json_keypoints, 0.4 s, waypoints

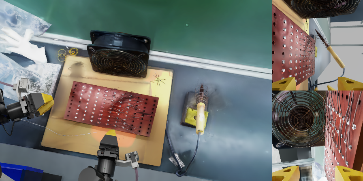R 259 11 104, 98 2 -18, -18 0 -98, 33. L 336 243 126, 53 -84 -15, 2 -16 99, 39. Camera 95 -97 1102, 32 6 -95, 17 -99 0
{"right": {"points": [141.1, 9.0, 125.9, 263.9, 11.4, 129.8, 254.2, 11.1, 77.9]}, "left": {"points": [272.7, 342.7, 143.7, 337.0, 237.8, 155.1, 335.6, 247.3, 96.7]}}

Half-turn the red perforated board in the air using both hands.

{"done": true}
